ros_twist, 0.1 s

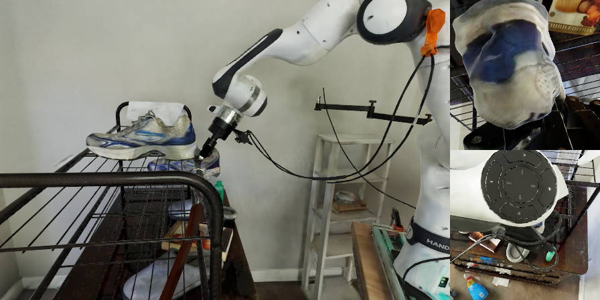R 683 -79 227, 42 36 -83, -39 90 19, 8. Camera 301 677 512, 34 -90 -27, -93 -36 5

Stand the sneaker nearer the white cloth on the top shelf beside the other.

twist: {linear: {x: -0.126, y: -0.012, z: 0.018}, angular: {x: -0.01, y: 0.08, z: -0.10}}
gripper: {position: 0.000}
